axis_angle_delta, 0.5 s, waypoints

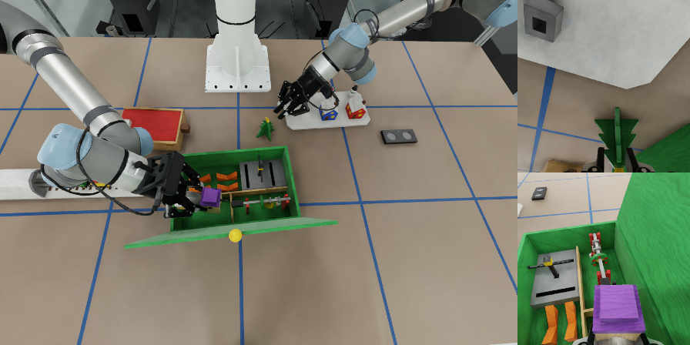R 616 -97 133, 9 64 -76, 99 -15 -1, 45. L 296 139 81, 27 -63 -72, 91 41 -1, 26. Camera 804 7 707, -41 7 -91, 6 100 5

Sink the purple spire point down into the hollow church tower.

right position: 0.1 0.0 0.0; rotation: 0.10 0.41 -0.91 0.1; gripper: 0.5
left position: 0.2 1.0 -1.7; rotation: 0.91 0.16 0.37 3.7; gripper: 2.6
